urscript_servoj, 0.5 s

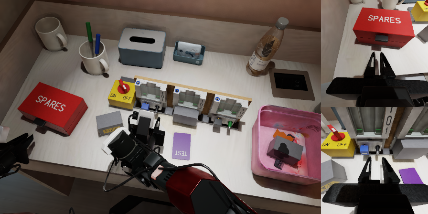R joints 62 142 -100 3 -56 40, 370 85 42, 93 -3 -37, -4 -100 0, 26. L joints 44 89 -7 -35 -41 33, 238 433 41, 87 -3 -49, -4 -100 -1, 11. Camera 46 -7 692, 49 10 -86, 21 -98 0
servoj([1.0867, 2.4858, -1.7391, 0.0506, -0.9755, 0.6903]) # right
rq_move(189) # right
servoj([0.7630, 1.5566, -0.1303, -0.6086, -0.7197, 0.5698]) # left
rq_move(228) # left

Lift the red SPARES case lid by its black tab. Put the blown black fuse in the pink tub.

servoj([1.0365, 2.5187, -1.7970, 0.0248, -0.9354, 0.6342]) # right
rq_move(200) # right
servoj([0.5705, 1.6020, -0.1980, -0.6661, -0.5922, 0.4118]) # left
rq_move(229) # left
